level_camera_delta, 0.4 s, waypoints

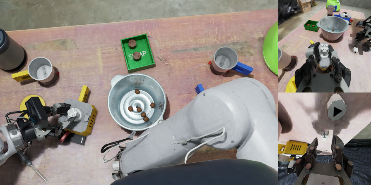R -57 1045 2, -26 97 -2, 10 0 -100, 45. L -202 966 151, 85 27 45, 48 -5 -87, 26. Camera 1082, 0 98 22, 100 0 0

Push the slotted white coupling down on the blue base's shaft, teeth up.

R499513500500500500501 L501505501500500500474
